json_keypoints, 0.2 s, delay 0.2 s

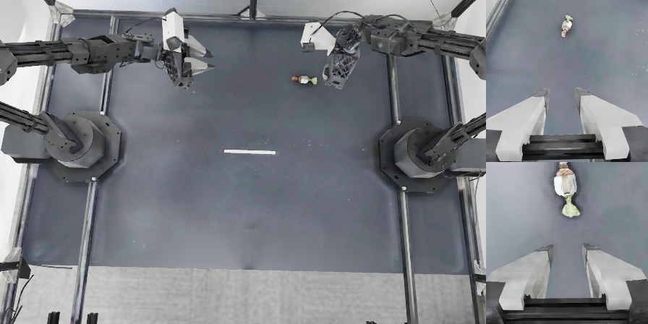R 223 -216 62, -1 11 -99, 98 -22 -4, 30. L 200 114 149, 14 -86 -50, -99 -15 -2, 27. Camera -226 18 899, 22 0 -98, 3 -100 1
{"right": {"points": [224.5, -229.1, 181.0, 198.6, -210.4, 62.7, 247.1, -221.3, 60.8]}, "left": {"points": [183.9, 216.7, 208.3, 177.2, 110.3, 148.3, 223.7, 117.4, 149.0]}}

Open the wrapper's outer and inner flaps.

{"right": {"points": [230.3, -180.4, 174.2, 204.9, -170.3, 54.7, 254.0, -181.0, 53.9]}, "left": {"points": [182.4, 219.1, 202.5, 174.3, 113.3, 141.6, 222.0, 120.7, 141.5]}}
